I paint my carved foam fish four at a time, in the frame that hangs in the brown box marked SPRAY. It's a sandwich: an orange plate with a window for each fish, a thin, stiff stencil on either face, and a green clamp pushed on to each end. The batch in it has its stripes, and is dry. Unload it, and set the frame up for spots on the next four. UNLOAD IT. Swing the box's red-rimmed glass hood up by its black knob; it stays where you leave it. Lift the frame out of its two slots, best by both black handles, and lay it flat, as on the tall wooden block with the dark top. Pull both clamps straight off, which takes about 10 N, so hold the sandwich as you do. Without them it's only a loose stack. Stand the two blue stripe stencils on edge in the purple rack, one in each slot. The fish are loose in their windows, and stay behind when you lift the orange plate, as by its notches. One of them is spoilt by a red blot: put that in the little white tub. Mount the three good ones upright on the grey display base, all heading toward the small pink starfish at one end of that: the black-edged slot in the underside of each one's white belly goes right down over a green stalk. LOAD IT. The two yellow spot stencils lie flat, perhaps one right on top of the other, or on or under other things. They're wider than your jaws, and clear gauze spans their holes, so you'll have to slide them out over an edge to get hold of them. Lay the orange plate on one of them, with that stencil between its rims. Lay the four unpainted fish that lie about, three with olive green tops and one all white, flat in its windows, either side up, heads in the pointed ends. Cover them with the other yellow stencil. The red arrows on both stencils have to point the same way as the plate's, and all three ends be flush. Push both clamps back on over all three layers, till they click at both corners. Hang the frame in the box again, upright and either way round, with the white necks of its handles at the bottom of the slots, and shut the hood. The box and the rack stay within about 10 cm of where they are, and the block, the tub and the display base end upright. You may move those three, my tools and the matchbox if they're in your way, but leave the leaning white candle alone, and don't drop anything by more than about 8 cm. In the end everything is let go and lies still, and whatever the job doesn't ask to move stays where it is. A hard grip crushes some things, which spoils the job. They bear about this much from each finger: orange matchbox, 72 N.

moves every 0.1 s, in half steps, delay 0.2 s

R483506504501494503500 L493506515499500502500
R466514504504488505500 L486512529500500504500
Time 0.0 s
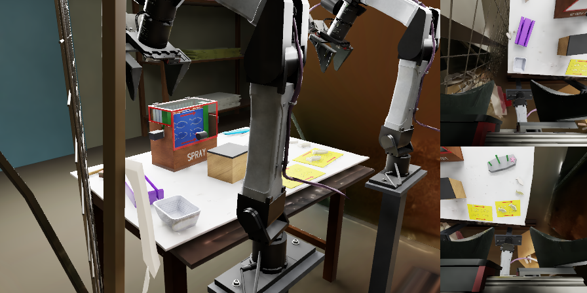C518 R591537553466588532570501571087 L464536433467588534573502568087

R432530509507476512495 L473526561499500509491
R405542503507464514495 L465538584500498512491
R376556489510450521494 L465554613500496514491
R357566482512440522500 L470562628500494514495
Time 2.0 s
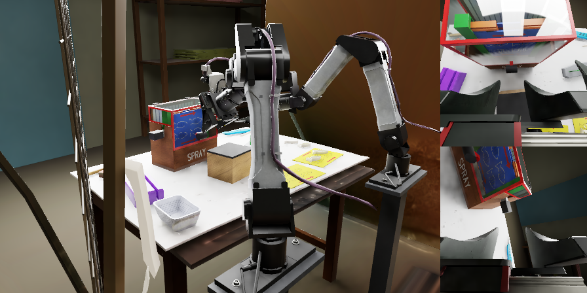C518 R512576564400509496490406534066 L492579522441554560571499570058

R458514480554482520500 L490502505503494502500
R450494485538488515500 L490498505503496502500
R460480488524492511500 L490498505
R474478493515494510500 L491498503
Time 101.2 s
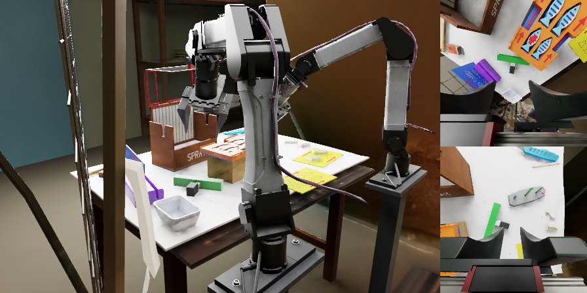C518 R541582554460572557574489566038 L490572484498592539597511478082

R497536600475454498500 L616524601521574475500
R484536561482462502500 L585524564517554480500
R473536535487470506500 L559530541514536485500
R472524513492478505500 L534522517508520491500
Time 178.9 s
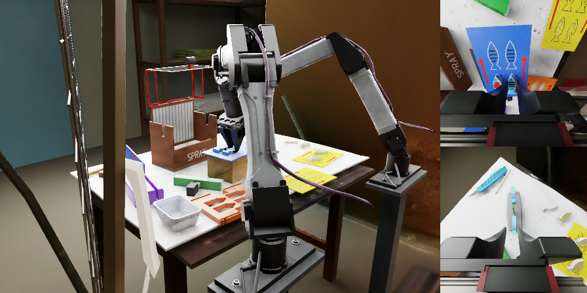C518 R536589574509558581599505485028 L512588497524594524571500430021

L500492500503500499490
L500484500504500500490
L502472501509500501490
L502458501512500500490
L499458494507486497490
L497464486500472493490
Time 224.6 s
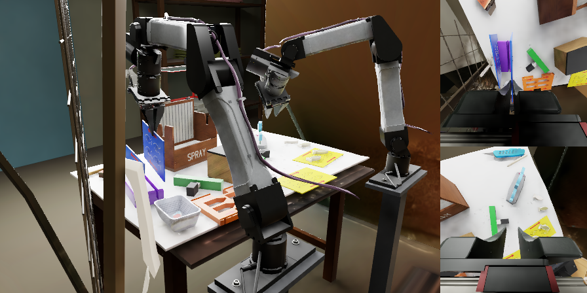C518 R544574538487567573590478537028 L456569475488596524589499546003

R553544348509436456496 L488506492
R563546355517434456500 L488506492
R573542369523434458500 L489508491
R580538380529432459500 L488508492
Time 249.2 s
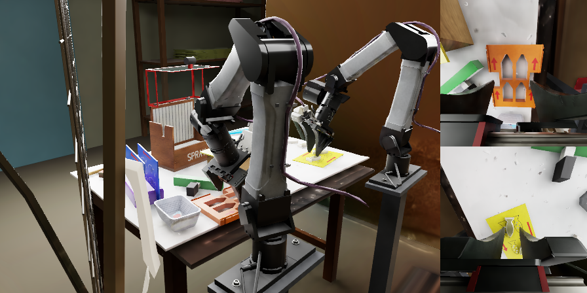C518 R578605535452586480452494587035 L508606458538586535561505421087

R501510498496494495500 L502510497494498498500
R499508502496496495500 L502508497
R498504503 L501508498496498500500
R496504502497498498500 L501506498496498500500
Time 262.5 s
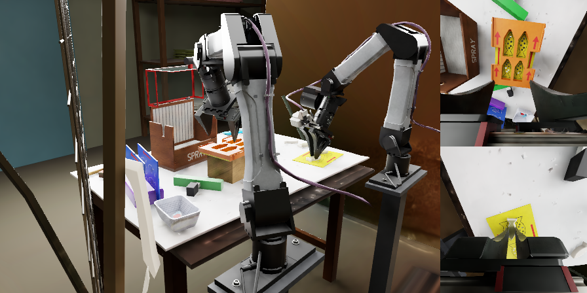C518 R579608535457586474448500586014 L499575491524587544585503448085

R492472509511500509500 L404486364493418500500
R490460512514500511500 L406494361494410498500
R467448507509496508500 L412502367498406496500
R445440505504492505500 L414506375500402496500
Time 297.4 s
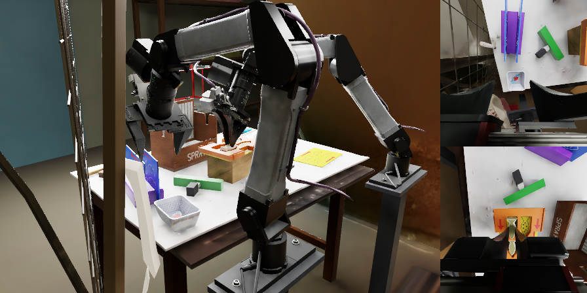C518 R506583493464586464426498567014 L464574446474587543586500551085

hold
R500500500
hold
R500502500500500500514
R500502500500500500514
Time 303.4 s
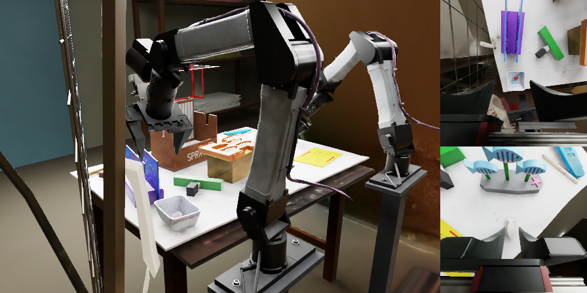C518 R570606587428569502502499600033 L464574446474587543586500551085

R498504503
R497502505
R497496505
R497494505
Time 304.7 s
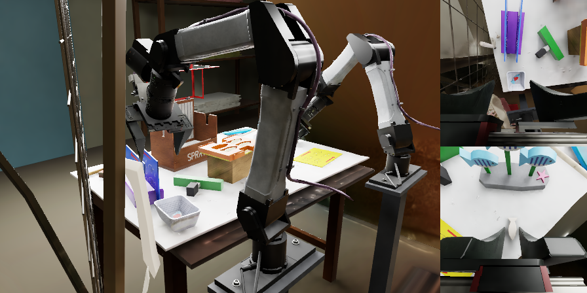C518 R570608587428570501501500600033 L464574446474587543586500551085

hold
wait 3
R500498500500500500477
R500498500500500500477
R500498500500500500486
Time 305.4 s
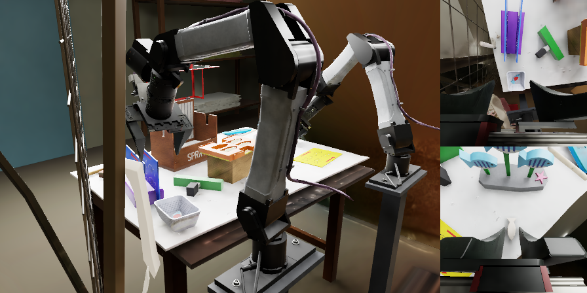C518 R570608587428570501501500600024 L464574446474587543586500551085

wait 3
R499492502502500501505
R498484503
R497472505508500503500
R496460509511500505500
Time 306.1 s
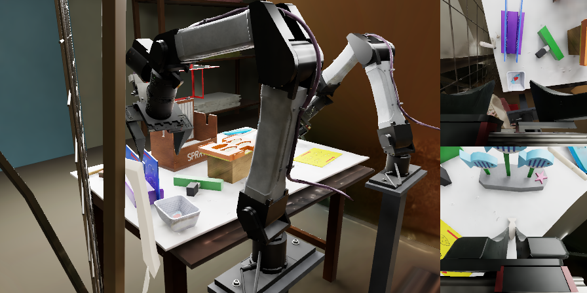C518 R570608587428570500501500600014 L464574446474587543586500551085

R481442493508496503500
R465426477504492500500
R447400456501486498500
R431384437499480497500
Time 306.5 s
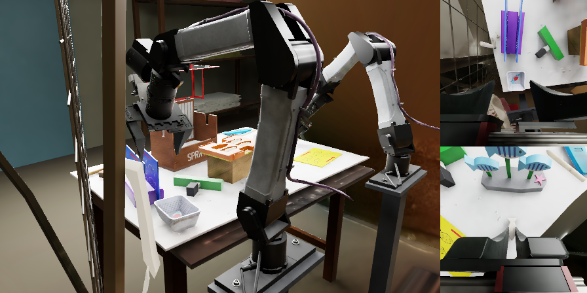C518 R569603586429570499500501600014 L464574446474587543586500551085

R427374422498478496500
R429372414498480496500
R422388407500476496500
R414402401502474497500
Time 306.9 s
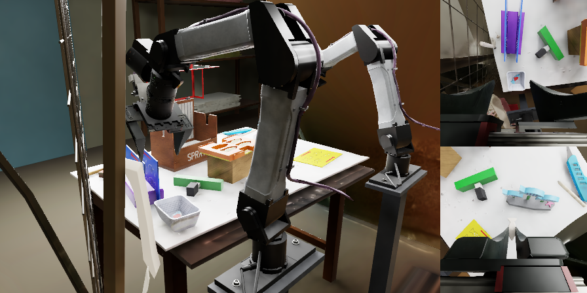C518 R558586572432572484486508599014 L464574446474587543586500551085

R403426397506470499500
R396444392504470500500
R391468392504468500500
R390490391503468499500
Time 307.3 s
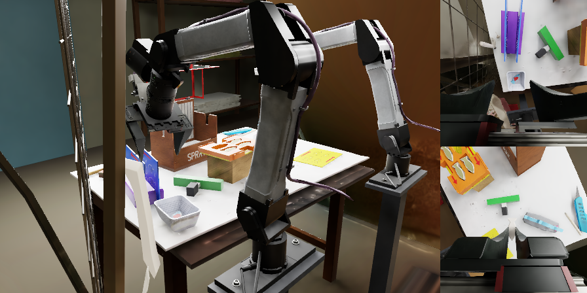C518 R542571555436572473467507594014 L464574446474587543586500551085

R392518390501470498500
R396528388501472498500
R400526385503472502500
R403522380505472503500
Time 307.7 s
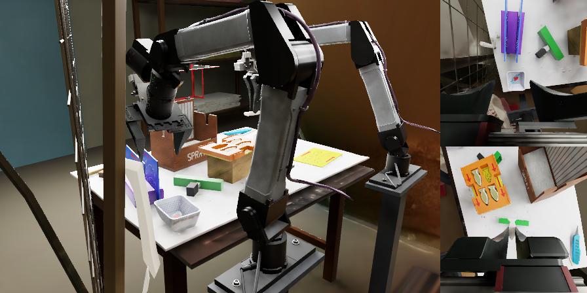C518 R525569539440571462450504586014 L464574446474587543586500551085

R412524371503472502500
R417526368502474504500
R433528378502478504500
R446530391502480501500
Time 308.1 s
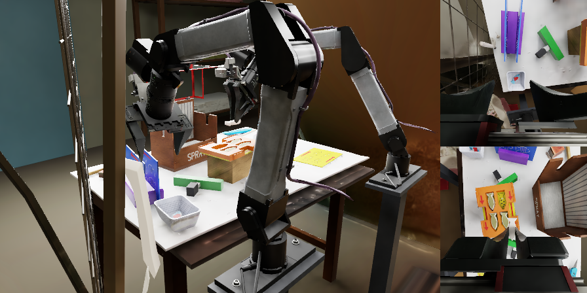C518 R509572518445569452434500575014 L464574446474587543586500551085

R467536429501490498500
R478546460501496498500
R492540483
R505540492502502489500
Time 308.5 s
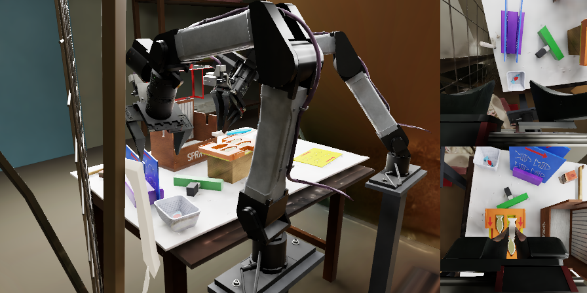C518 R499574500448566446425495566014 L464574446474587543586500551085

R506536494502504489500
R506534494501502491500
R507534493501502491500
R507534493499502490500
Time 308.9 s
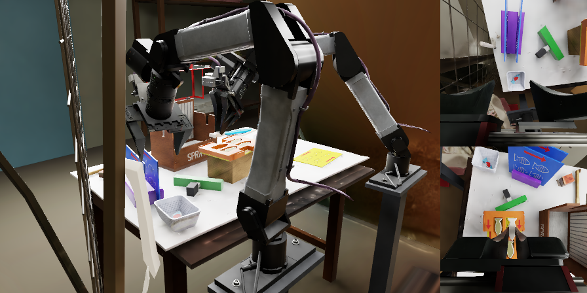C518 R499575501448566446425495566014 L464574446474587543586500551085

R504528493501502491500
R502520494
R502510497
R503504499
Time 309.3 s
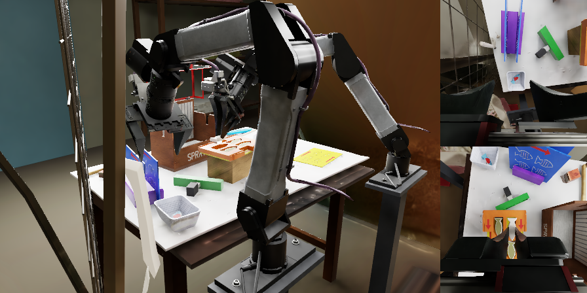C518 R500579500450569447425497567014 L464574446474587543586500551085

hold
hold
R498496499
R499496502
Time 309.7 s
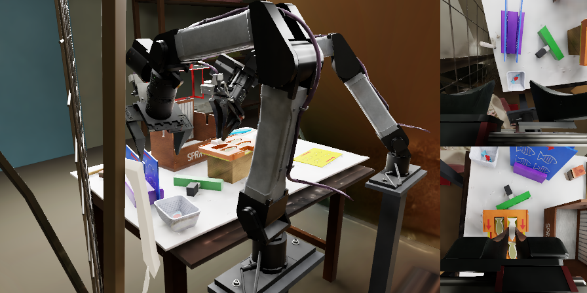C518 R500580500451569447426498567014 L464574446474587543586500551085

R499496502
R500496500
R500496500
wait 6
R500500500
R500502500
R501508498
R501512498
R501510498
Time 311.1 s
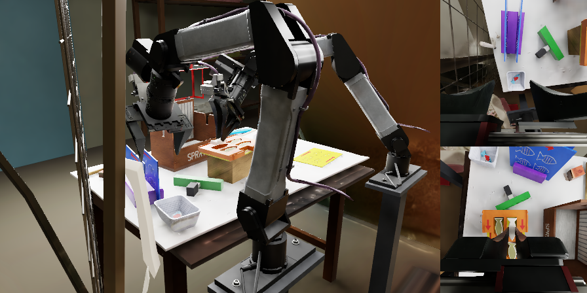C518 R500580500450569447426498567014 L464574446474587543586500551085

R501508498
hold
hold
hold
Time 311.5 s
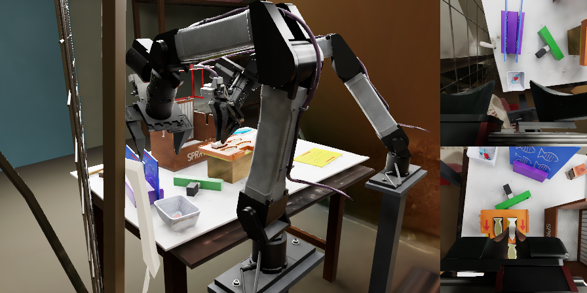C518 R500582500451569447426498567014 L464574446474587543586500551085

hold
R501500498
R501502498
R501500498498500499514
R501498498498500499513
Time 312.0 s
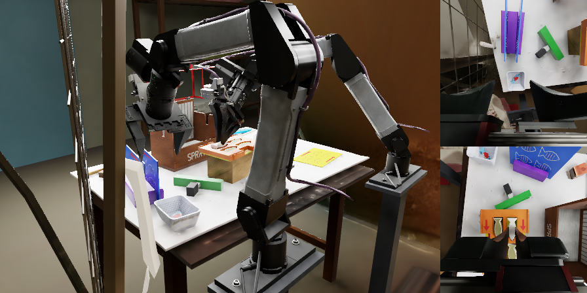C518 R500583500451569447426498567014 L464574446474587543586500551085

R500496500500500500509
R500496500
hold
hold
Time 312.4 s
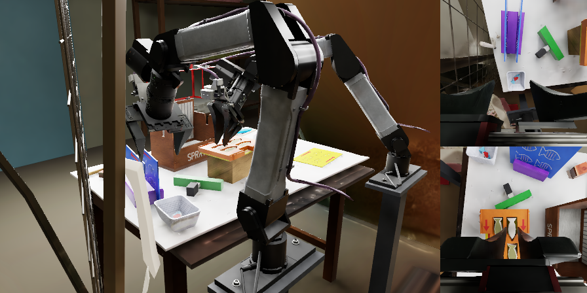C518 R500583500451569447426498567027 L464574446474587543586500551085

R500490500
R500484500501500503500
R496470500500500507500
R496456500502500511500
R496450500501500513500
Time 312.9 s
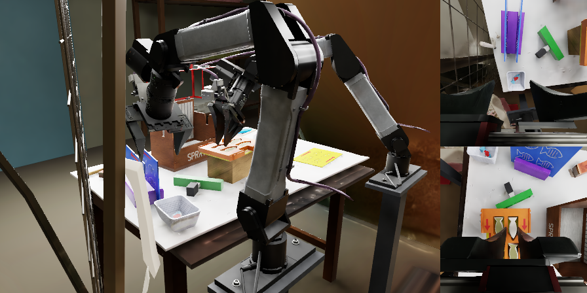C518 R501583500452570447426499567027 L464574446474587543586500551085

R496446500501500513500
R496450500501500513500
R496458500501500510500
R496464500501500510500
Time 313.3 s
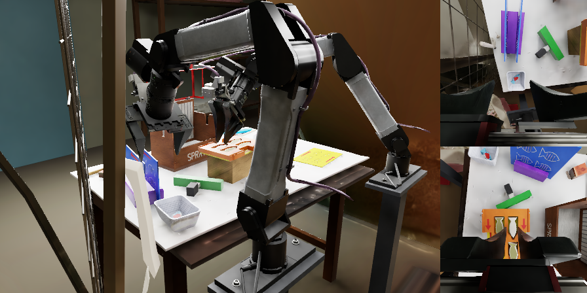C518 R501581500450569447426498567027 L464574446474587543586500551085

R496466500502500508500
R496466500502500508500
R496466500502500508500
R496468500502500508500
R496476500500500507500
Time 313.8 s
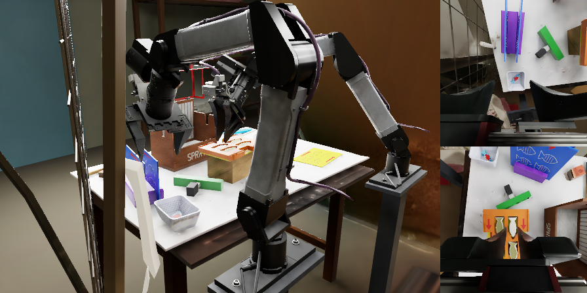C518 R501580500450569447426497567027 L464574446474587543586500551085

R494486501
R496496500
hold
hold
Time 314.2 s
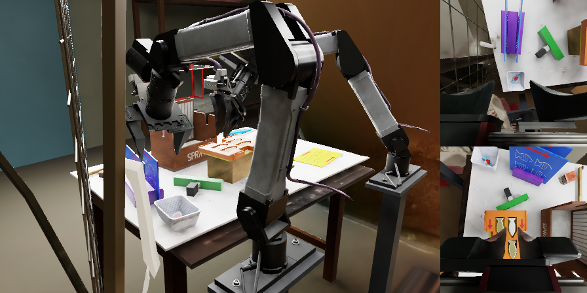C518 R500576500448567448426494567027 L464574446474587543586500551085

hold
hold
R509498513498508496506 L506498509500510500492
R519496526495518492506 L511496519500520500492
R543490547491536485510 L521490537501540498487
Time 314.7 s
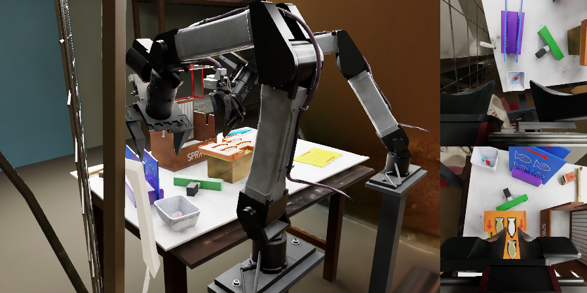C518 R500576500447567448426494567029 L464574446474587543586500551082

R566490564489552476507 L528484556503556499491
R588494588483572468509 L539478580508578503488
R602500597478588464506 L550474592511592502492
R612514599475596465509 L559484597515600503487
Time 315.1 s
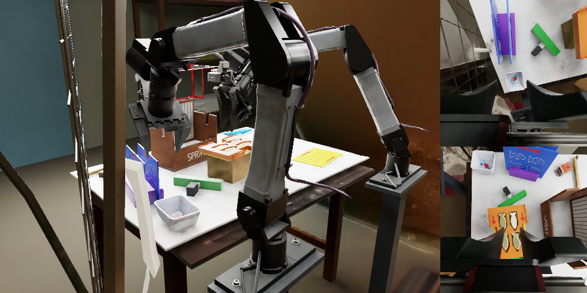C518 R507571505441567455440502580040 L467572452485587547594499533066

R615524598473602464507 L562494600518604502491
R616544604475604465510 L570512598522604500488
R615558610477606466506 L576524599525604497493
R620576620481606466509 L576532589528596494500
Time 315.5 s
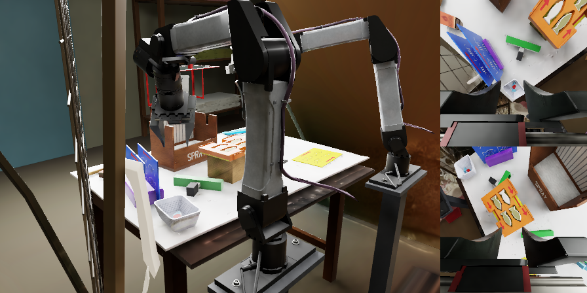C518 R522568518434570473479517596050 L474572464507585552600497491052

R623584627486608467506 L574532581529586492500
R629592629490606467510 L560520562526568493500
R632596628495602468506 L550510551525554495500
R640596622499598468508 L534498536519536496500
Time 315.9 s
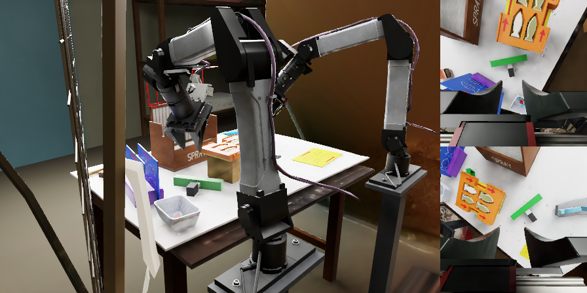C518 R542577538438578505539525589063 L485580476536579549584496445047

R649596615502594468505 L524494525514522497500
R660594603505592467500 L517492518509514497500
R668590594506590466500 L515492514507510497500
R661584571505582467500 L515492514507508497500
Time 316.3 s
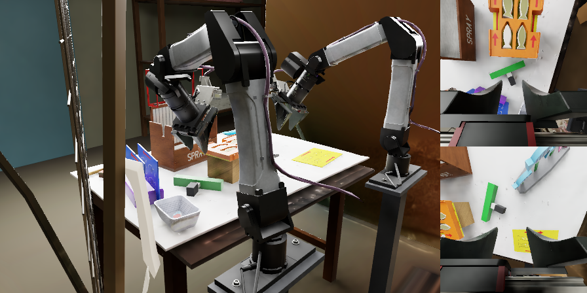C518 R559588554453584527574520564070 L487581479542576549577499436047

R652576555505574470500 L516494513505508496500
R613568532504552476500 L512496510503506495500
R580566516501536479500 L507498507
R553550503498520484500 L503500502
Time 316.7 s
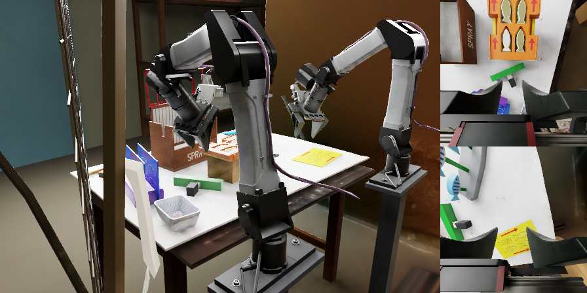C518 R579598566477587543595510531070 L488580480544575550575500434047

R544544495495514485500
R539540494495510485500
R538538493495508485500
R536538492494508484500
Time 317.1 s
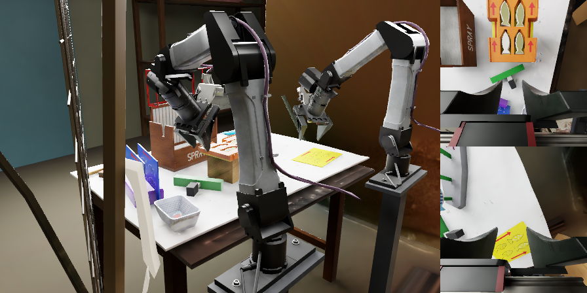C518 R583601569482586547597508523070 L489580481545574550574499433047

R536536492493508486500
R529530492494506487500
R520520494497504491500
R510510495
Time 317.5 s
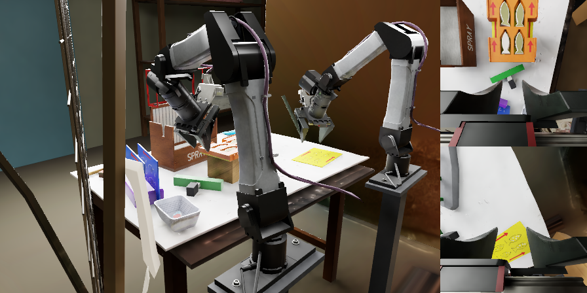C518 R586603568486588546598505521070 L489580481545574550574499433047

R505506496
R502502497
hold
hold
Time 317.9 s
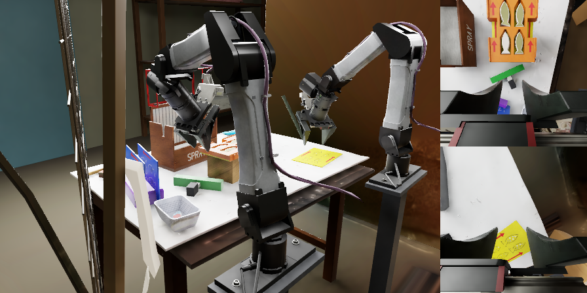C518 R588605568490588546598502519070 L489580481545574550574499433047

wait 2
R497506501
R497512501496500500500
R498520499494500498500
R497522501492498497500
R498520499494498498500
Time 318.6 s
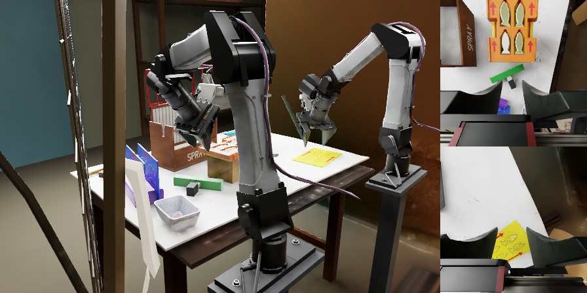C518 R588607567491590543598500519070 L489580481545574550574499433047

R499518497494498498500
R499514494494498498500
R501518491494498498500
R502516482494498498500
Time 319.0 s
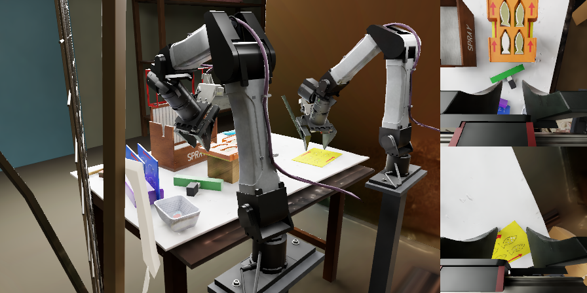C518 R589610566493591541598499519070 L489580481545574550574499433047

R503516473494498498500
R498516458494498498500
R498516448494500498500
R494516436492500497500
R487516435492498497500
R485516431491498499500
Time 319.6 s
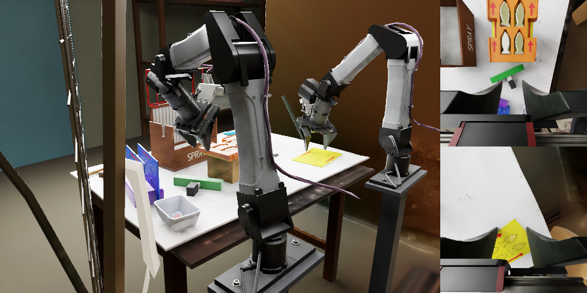C518 R589610564494590544599499516070 L489580481545574550574499433047

R485516428488498500500
R483516427488500500500
R481516426487500501500
R481516426489500502500
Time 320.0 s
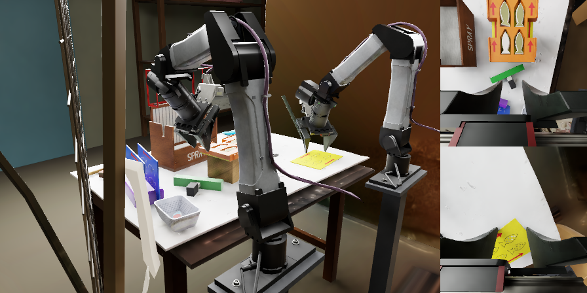C518 R587609558496590544599497514070 L489580481545574550574499433047

R483516427489500502500
R485516428489500502500
R483516430489502502500
R483516430488502504500
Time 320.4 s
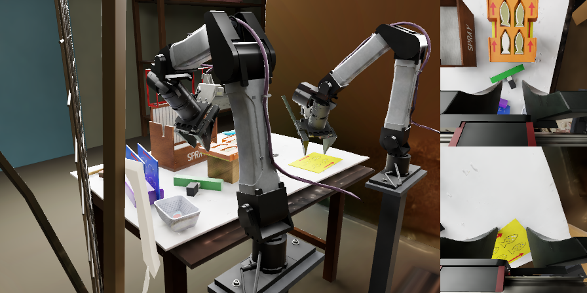C518 R584609551497589545599497513070 L489580481545574550574499433047

R485516428486502503500
R500500500500500500500
R500500500
hold
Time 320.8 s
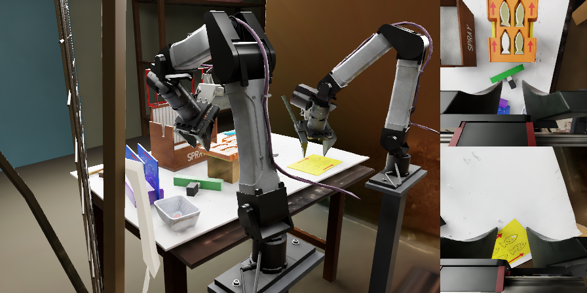C518 R583609547499589546599496510070 L489580481545574550574499433047

hold
hold
R502502501497496501500
R503502499495494504500
R503502499493492507500
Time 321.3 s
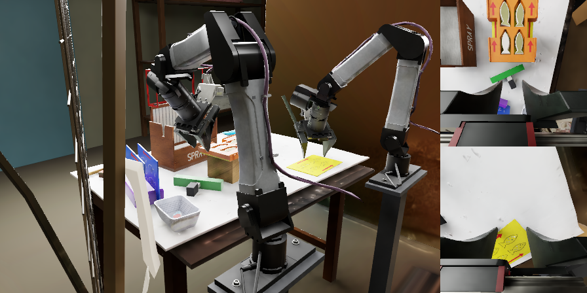C518 R582609546498589545600497509070 L489580481545574550574499433047

R503500499493490507500
R501500498495492504500
R501500498498492503500
R502500501499494502500
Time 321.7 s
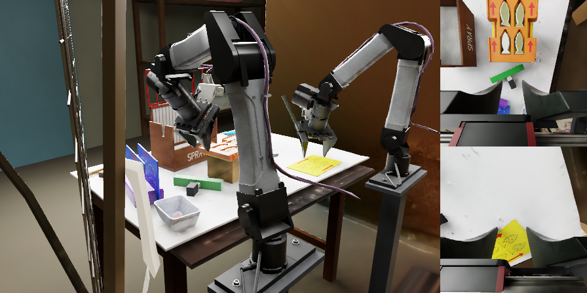C518 R582610546495591542599501511070 L489580481545574550574499433047

R503500499
hold
hold
R500500500
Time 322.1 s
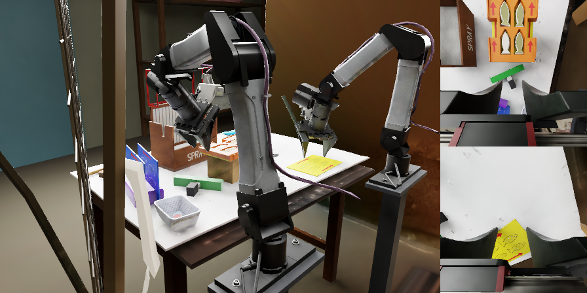C518 R582609546494591541599501512070 L489580481545574550574499433047

R499498497
R498496499
R498494499
R498494492
R497492486
R495492478
R492496471
R487494468502500504500
R486494467
R484496466
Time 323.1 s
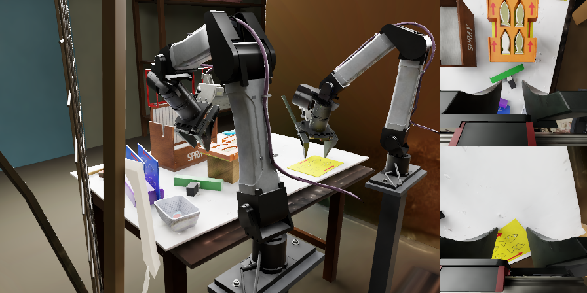C518 R582610543495591541599500513070 L489580481545574550574499433047

R484498466
R484496466500504504500
R483496463500504504500
R483498463498504506500
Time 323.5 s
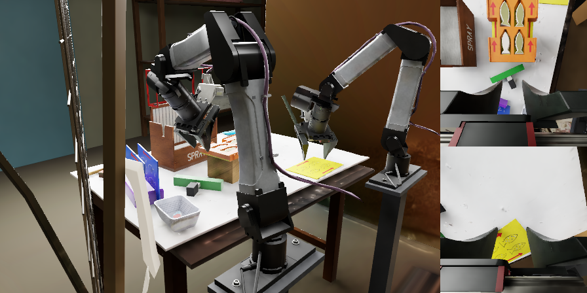C518 R581610539496591542599499512070 L489580481545574550574499433047

R482496462498502506500
R484500461
R483500460497502505500
R484504461497502505500
